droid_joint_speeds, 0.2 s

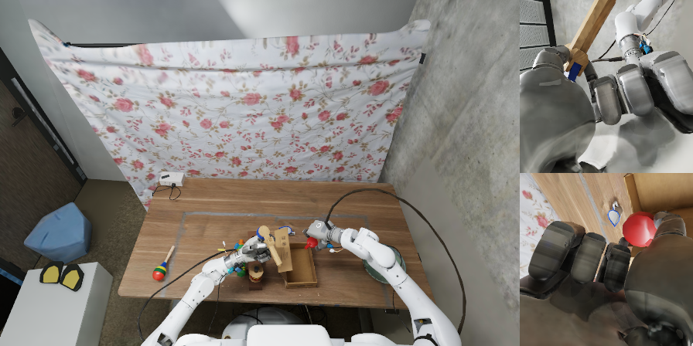R joints -49 -64 1 -133 -24 13 56, 459 -172 268, 16 -12 -98, -88 -47 -8, 44, tips -61 -136 235, -59 -192 236, -29 -144 135, -8 -146 131, 11 -151 124. L joints 58 42 23 -113 -79 7 -43, 375 26 411, -50 -51 70, 50 -83 -25, 20, tips -65 151 222, -66 180 222, -32 151 125, -12 153 123, 9 160 116. Camera -103 62 1332, 67 0 -75, 0 -100 0

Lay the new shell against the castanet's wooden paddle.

[0.17, -0.12, 0.25, 0.19, 0.48, 0.58, -0.01, 1.00, 0.000, 0.000, 0.000, 0.000, 0.000, 0.000, 0.000, 0.000, 0.000, 0.000, 0.000, 0.000, 0.000, 0.000, 0.000, -0.24, 0.08, 0.10, 0.12, -0.19, 0.42, -0.26, 1.00, 0.000, 0.000, 0.000, 0.000, 0.000, 0.000, 0.000, 0.000, 0.000, 0.000, 0.000, 0.000, 0.000, 0.000, 0.000]
